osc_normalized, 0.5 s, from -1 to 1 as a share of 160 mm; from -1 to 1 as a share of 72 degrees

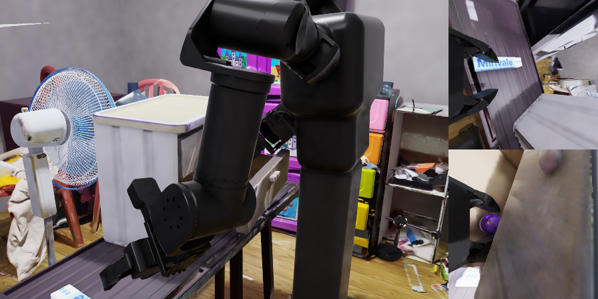R 281 102 144, 66 33 -67, 44 -90 0, 62. L 207 572 86, 70 -6 -71, -26 -95 -18, 69. Camera -286 998 540, 50 -82 -29, -85 -52 0

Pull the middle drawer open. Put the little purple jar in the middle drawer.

[0.002, 0.000, 0.002, 0.000, 0.000, 0.000, -0.34, 0.208, 0.279, -0.133, -0.128, 0.046, 0.130, -0.47]
